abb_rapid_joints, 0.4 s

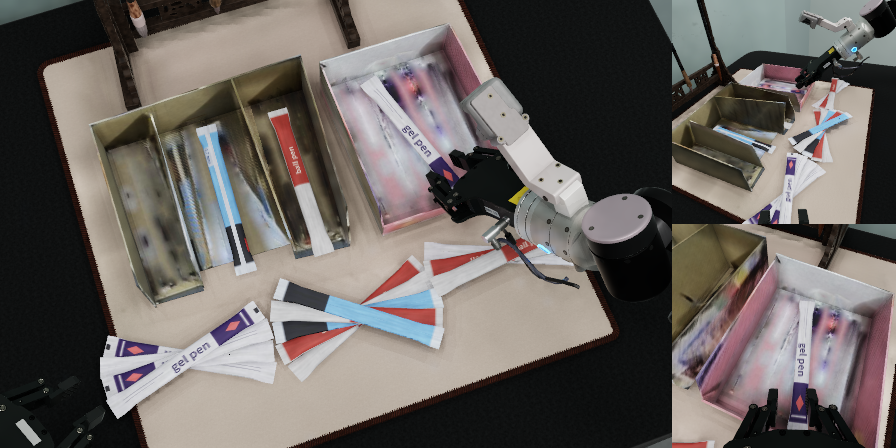R joints 19 44 -37 -99 52 38 -10, 518 -172 49, 67 33 -66, 44 -90 0, 28. L joints -13 88 42 -108 -56 -5 -35, 365 228 147, 40 -79 -47, -89 -46 1, 28. Camera 179 49 1000, 31 -9 -95, -28 -96 0
T_ROB_R: MoveAbsJ [19.5,44.1,-37.0,-98.9,51.9,37.8,-9.7], vmax, fine, tool0;
T_ROB_R: g_MoveTo 27.6;
T_ROB_L: MoveAbsJ [-12.5,87.7,42.3,-108.1,-56.1,-5.2,-35.3], vmax, fine, tool0;
T_ROB_L: g_MoveTo 27.9;

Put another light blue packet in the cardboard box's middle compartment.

T_ROB_R: MoveAbsJ [11.0,55.8,-36.8,-108.9,48.6,27.6,-1.6], vmax, fine, tool0;
T_ROB_R: g_MoveTo 28.2;
T_ROB_L: g_MoveTo 27.7;
